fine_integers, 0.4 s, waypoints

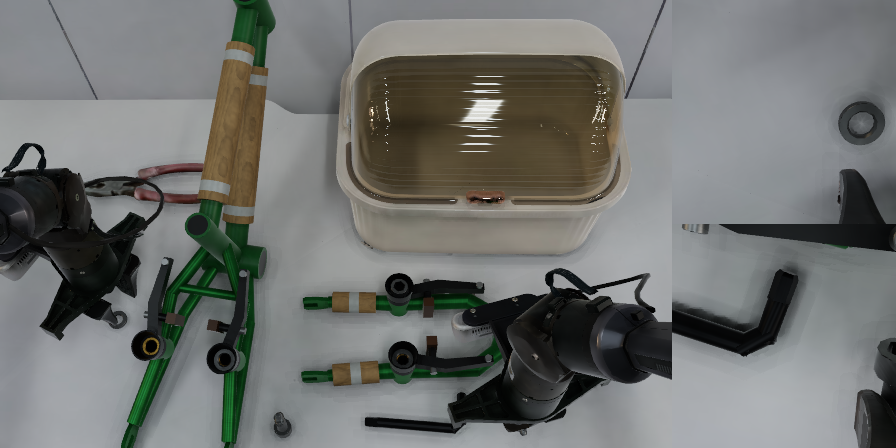R 250 -156 49, 0 0 -100, 28 -96 0, 12. L 387 314 53, -1 0 -100, 90 -44 -1, 34. Camera -13 -8 852, 54 6 -84, 3 -100 -5
25025,-15570,4872,31078,4470,-52,1166,38660,31449,5256,-26637,-16614,108,3384

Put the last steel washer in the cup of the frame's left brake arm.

25028,-15590,4864,31076,4466,-54,0,38546,32848,2090,-26784,-16502,-46,3468
